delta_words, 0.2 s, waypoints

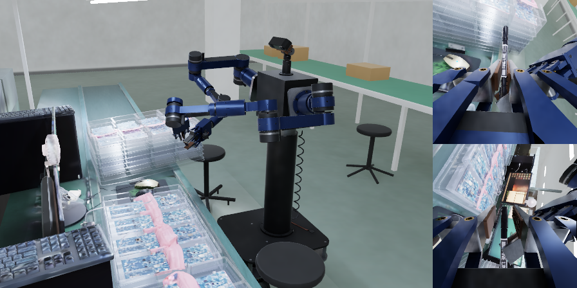R -134 601 1646, -52 22 -83, -2 -97 -25, 27. L -162 579 1682, 0 68 73, 86 -37 35, 8. Camera 859, 0 34 94, 100 0 0

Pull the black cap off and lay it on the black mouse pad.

R right 2 away 1 tipaway 0 close 27 L down 5 near 2 tipnear 1 close 8
